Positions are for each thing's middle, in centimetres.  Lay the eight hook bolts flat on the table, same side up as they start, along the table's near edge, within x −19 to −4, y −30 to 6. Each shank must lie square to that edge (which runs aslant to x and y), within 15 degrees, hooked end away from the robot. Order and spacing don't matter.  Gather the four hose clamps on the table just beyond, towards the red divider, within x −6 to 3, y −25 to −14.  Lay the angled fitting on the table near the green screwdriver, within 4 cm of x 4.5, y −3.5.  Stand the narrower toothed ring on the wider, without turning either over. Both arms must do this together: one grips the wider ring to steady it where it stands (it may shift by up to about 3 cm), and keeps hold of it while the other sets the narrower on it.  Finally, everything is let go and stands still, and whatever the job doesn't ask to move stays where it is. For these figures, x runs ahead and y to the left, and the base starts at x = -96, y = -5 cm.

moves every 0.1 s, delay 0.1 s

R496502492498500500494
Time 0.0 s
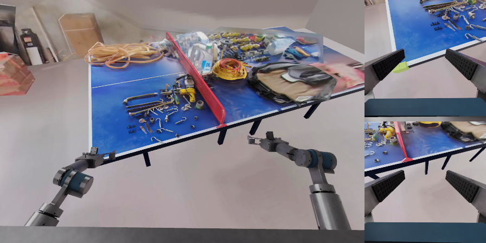C547 R607685399502566576600498499093e610639253 L405702384499569572600500501093e400641240 E500547

R494501485496501500494 L501498502
R486505468492501500488 L501498502
R478508453488501501488 L501498501
R474511444486502501488
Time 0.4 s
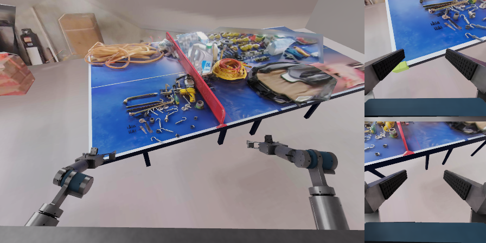C547 R602687388502573569600498498082e607640251 L405702384499569572600500501093e400641240 E500547

R472511442485502500488
R471512440485501500488
R471511441485502501488
R471511441485502501488
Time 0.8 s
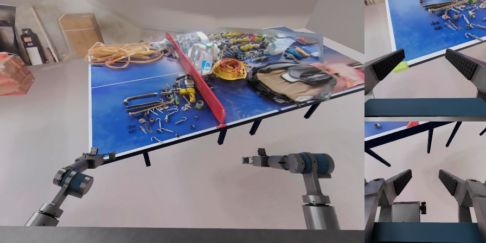C547 R588693360503588548600498496062e599641245 L405702384499569572600500501093e400641240 E500547

R470510441485502501490
R470511440485502502495
R470511441485501502500
R471511441485502502500
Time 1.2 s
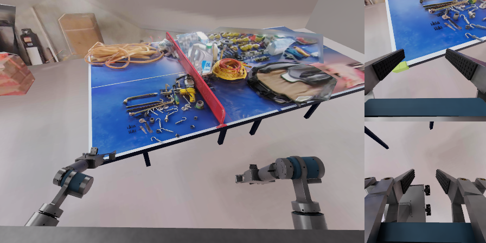C547 R577697337503596529600499493053e591641242 L405702384499569572600500501093e400641240 E500547

R470511440485502502500
R472511443485501502500
R473510447486501501500
R481507463491501501500
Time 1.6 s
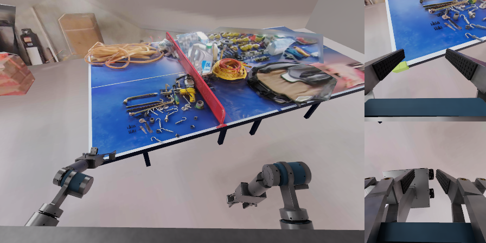C547 R565702313501600507600500491053e584641238 L405702384499569572600500501093e400641240 E500547

R488504478495501501500
R495502490
R499500498e504501502
Re505501503
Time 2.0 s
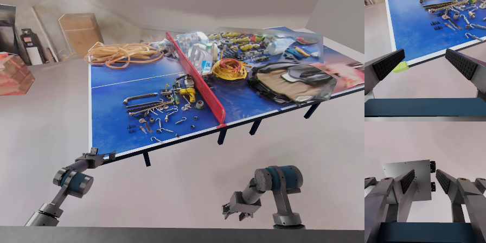C547 R560704303501600500599499490053e580640235 L405702384499569572600500501093e400641240 E500547

R502500502
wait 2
B505500501
B510501504
B515501506
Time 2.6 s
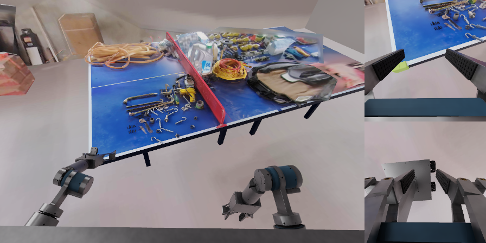C547 R560704304501600500599499490053e581640236 L405702384499569572600500501093e400641241 E500547

B518502507
B519502507
B519503508
B519503508
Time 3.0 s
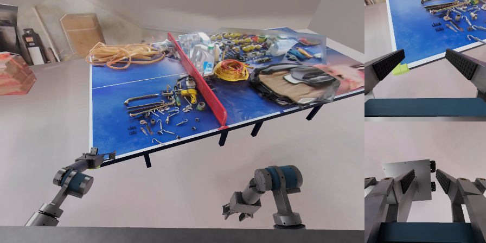C547 R557702300501600500599499489053e578639232 L402700381499569572600500501093e397640237 E500547

B520503508
B520503508
B520503508
B520503508
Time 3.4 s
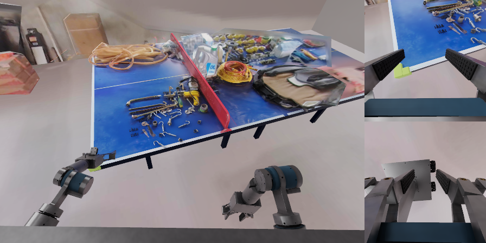C546 R555702303500600500600499491053e577639235 L399700382498569572600500502093e396640238 E500547

B519503508
B519503509
B519503509
B519503508
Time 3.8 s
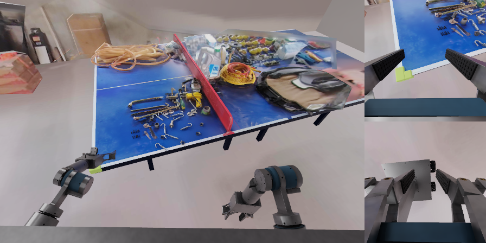C547 R556702303501600500600499490053e578639234 L401700382499569572600500502093e397640239 E500547

B519503508
B519503508
B519502508
B520502508
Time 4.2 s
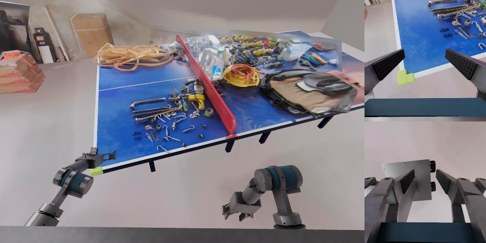C547 R556707297501600500599499490053e577644228 L401705377499569572600500501093e397645233 E500547

B520502508
B520503508
B520503508
B519503509
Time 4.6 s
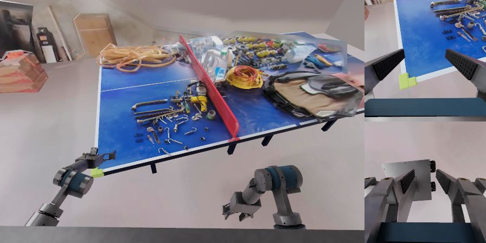C548 R557702300501600500600499490053e579639232 L402700380499569572600500502093e398640236 E500547

B519503509
B519503508
B519503508
B519503508
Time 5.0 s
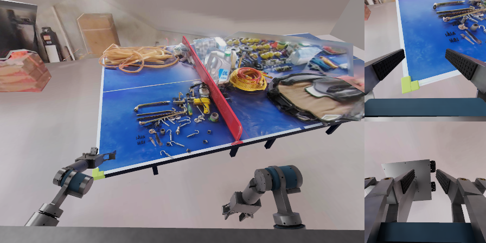C546 R557702302501600500599499490053e578638233 L401700382499569572600500501093e397640238 E500547

B519503508
B519503508
B520503508
B520502509
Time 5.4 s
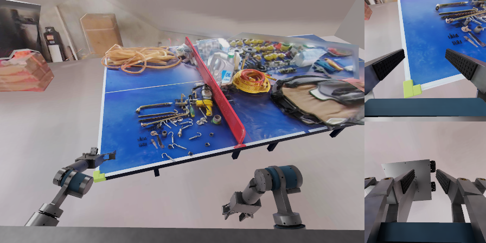C546 R555701303501600500599499489053e576637234 L400699384499569572600500501093e395639240 E500547

B520502509
B520502508
B519503508
B519503508
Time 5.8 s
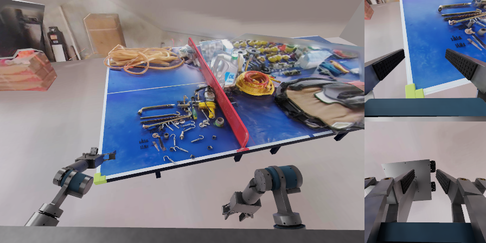C548 R559703296501600500599499490053e580639228 L404701377499569572600500501093e400641233 E500547

B519503508
B519503508
B520503508
B520503509
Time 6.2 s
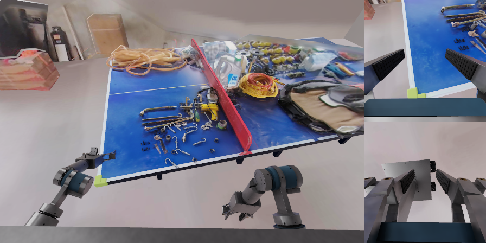C547 R556704303501600500599499489053e577640235 L401702384499569572600500501093e396642241 E500547

B520503509
B519502508
B519502508
B519502508
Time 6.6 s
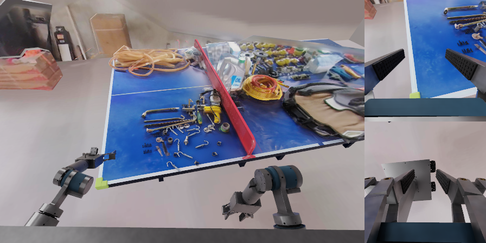C547 R558706301501600500599499490053e579643232 L402704381499569572600500501093e398644237 E500547

B519503508
B520503508
B520503508
B520503509
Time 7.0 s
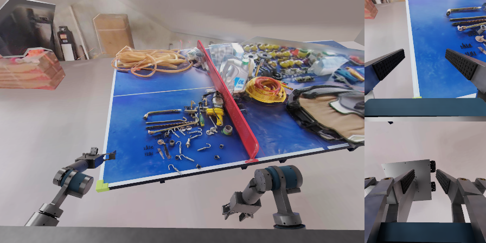C547 R556704299501600500600499490053e577640231 L400702379499569572600500502093e396642235 E500547

B520503509
B519503508
B519503508
B519502508
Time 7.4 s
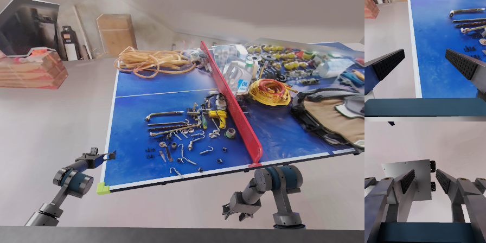C546 R559701304501600500600499491053e581638236 L403699383498569572600500502093e400639239 E500547

B519502508
B519502508
B520503508
B520503509
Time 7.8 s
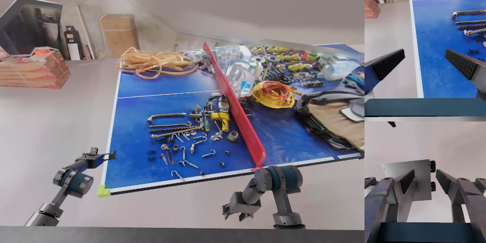C547 R554704303501600500600499491053e576640235 L398702382498569572600500502093e395641238 E500547

B520503508
B520503508
B519502509
B519502509
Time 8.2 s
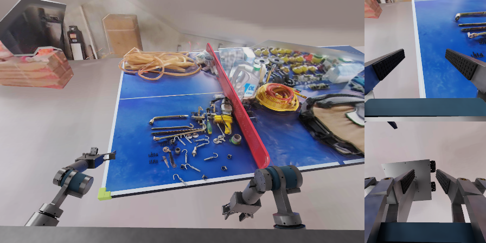C546 R557704304501600500600499491053e579641235 L400702382498569572600500503093e398642238 E500547

B519502508
B519503508
B520503508
B520503508
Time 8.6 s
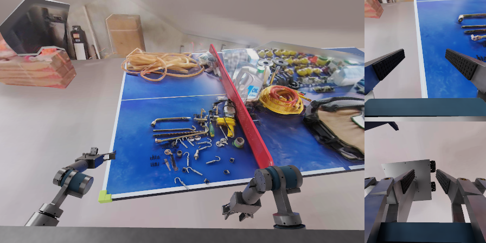C547 R554703303500600500599499489053e575640234 L399701384499569572600500501093e394641240 E500547

B520503508
B520502508
B519502509
B519502508
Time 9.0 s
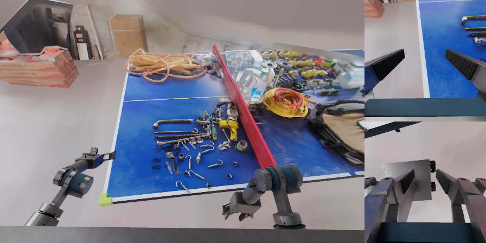C547 R559702297500600500599499489053e579638228 L403700378499569572600500501093e399640234 E500547

B519503509
B519503509
B520503508
B520503508
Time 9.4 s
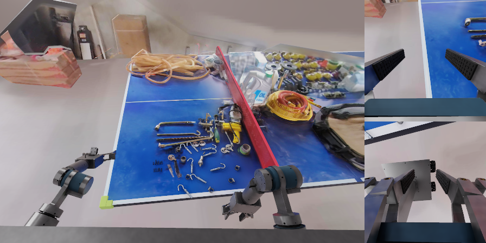C547 R559703302500600500599499490053e580640234 L403701382499569572600500502093e399641239 E500547

B520502508
B520502508
B519502509
B519503508
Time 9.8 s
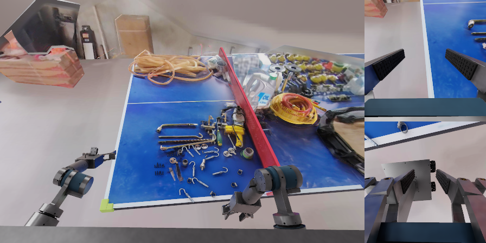C547 R555704303501600500600499491053e577640234 L398702380498569572600500503093e396641237 E500547

B519503508
B519503508
B520502508
B520502509
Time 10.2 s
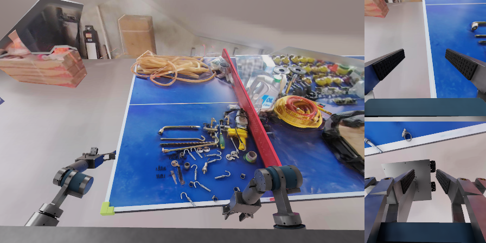C547 R555703299500600500599499490053e576640231 L399701379499569572600500501093e395641236 E500547

B520502508
B520503508
B520503508
B519503508
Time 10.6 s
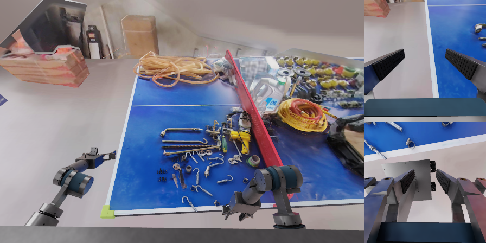C547 R556703299500600500600499491053e578640230 L400702377498569572600500502093e397641233 E500547

B519502509
B519502509
B519502508
B520503508
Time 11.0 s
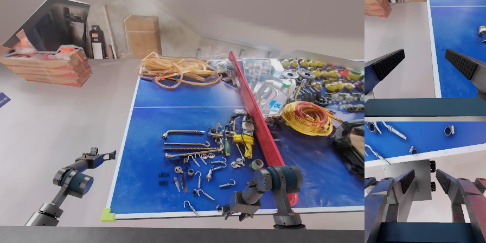C547 R554706298500600500599499490053e576642230 L399704378499569572600500501093e395644235 E500547

B520503508
B520503508
B520502508
B520502509
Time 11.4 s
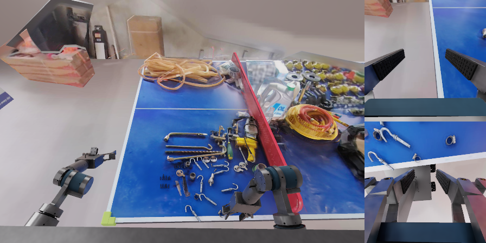C546 R553702302500600500599499489053e574639234 L398700384499569572600500501093e393640240 E500547

B519502508
B519502508
B519503509
B519503508
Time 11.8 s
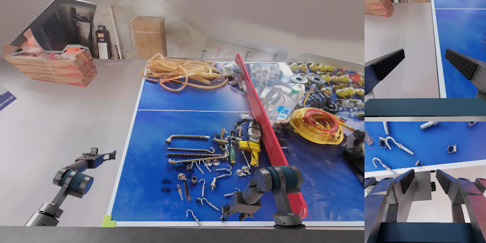C547 R558702304500600500600499490053e579638235 L402700384499569572600500502093e398640240 E500547

B520503508
B520502509
B520502508
B520502509
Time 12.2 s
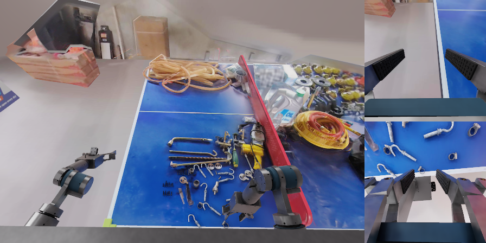C547 R552701304500600500599499490053e573638236 L396699385499569572600500501093e392639241 E500547

B520502509
B519503508
B519503508
B519503508
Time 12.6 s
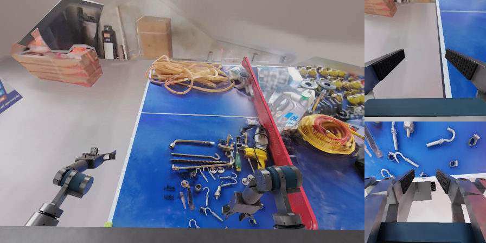C547 R558698305500600500600499491053e580634237 L401696382498569572600500503093e399635239 E500547

B520502508
B520502508
B520502508
B520502508
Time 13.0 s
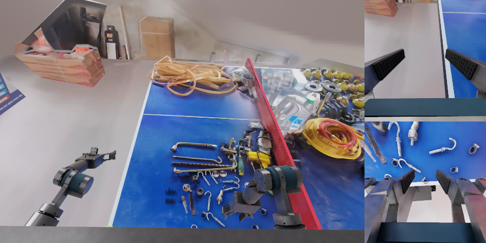C546 R559700302500600500599499489053e580637233 L405698383499569572600500500093e399638240 E500547

B519502508
B514502506
B509501504
B505501502
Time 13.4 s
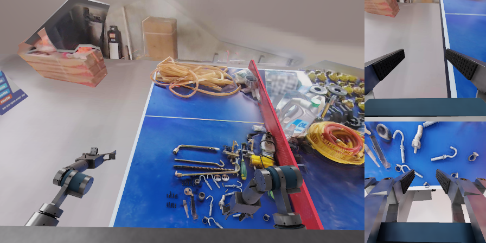C546 R556703303500600500599499489053e577640234 L401701383499569572600500501093e396641240 E500547

hold
hold
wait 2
R500500494500494500500
R500500489500488500500
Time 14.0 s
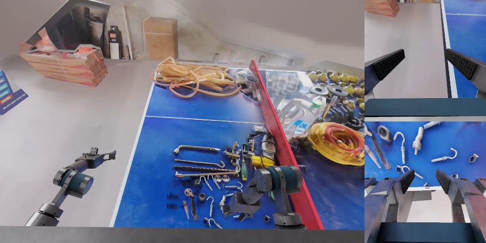C546 R556703302500600500600500493053e579640232 L401701383499569572600500501093e396641240 E500547

R500500477499475500494
R501500467499463500494
R502501463500460500488
R502502462500460500489
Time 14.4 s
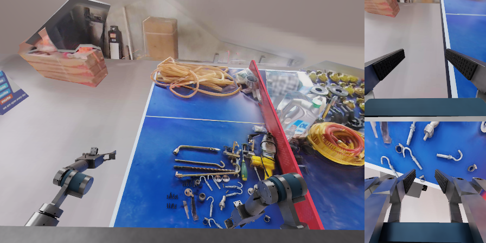C546 R556703292500600500594500533046e586641228 L401701383499569572600500501093e396641240 E500547

R501514472500472500492
R501525483500484500500
R501527492499492500500
R501526497
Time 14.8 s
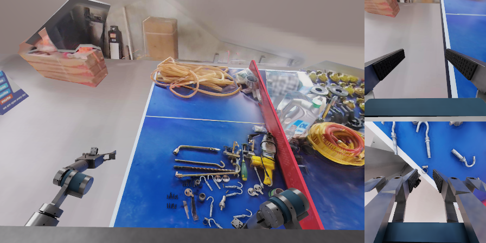C546 R556711282500600499576500566037e597641221 L401701383499569572600500501093e396641240 E500547

R500515500
R500504499
hold
hold
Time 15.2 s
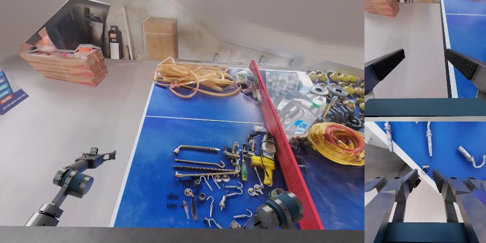C546 R557715282500600499575501566037e599640220 L401701383499569572600500501093e396641240 E500547

R500505499501499499500
R500510499501497499500
R500514499
R501517499
R501514499
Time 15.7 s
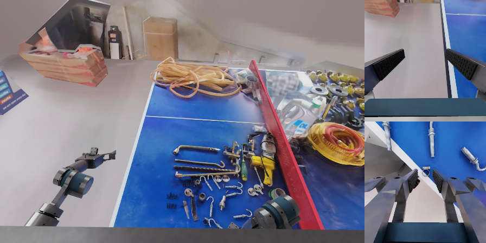C546 R556720281500600500573500568037e599640219 L401701383499569572600500501093e396641240 E500547

R500510500
R500506500
R500503500
R500502500500499500494
